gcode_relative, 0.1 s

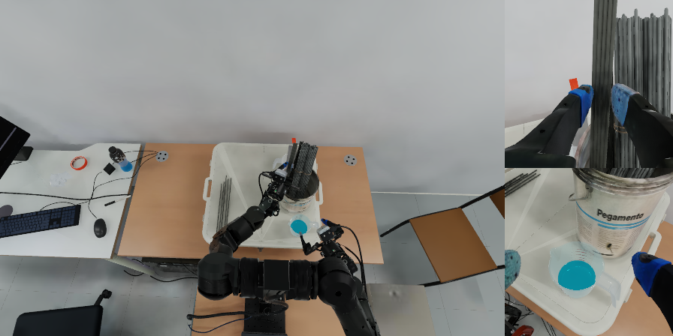R 222 -160 193, 80 45 -40, 52 -85 7, 93. L 456 -72 267, 91 -42 8, -42 -91 4, 17. Camera -81 45 1240, 47 3 -88, 4 -100 -1

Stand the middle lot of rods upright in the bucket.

T2 G91 G1 X-1.1 Y-0.3 Z-3.3 A-0.4 B0.3 C0.1 S13.8
